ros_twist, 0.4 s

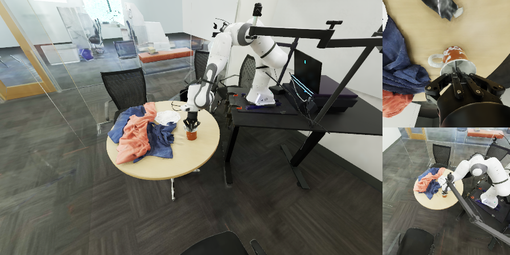R 517 294 70, 6 27 -96, -98 21 0, 10. Camera 454 1101 808, 6 -75 -66, -100 -8 0

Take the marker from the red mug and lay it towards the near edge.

twist: {linear: {x: 0.002, y: 0.014, z: 0.156}, angular: {x: -0.09, y: 0.02, z: 0.00}}
gripper: {position: 0.000}
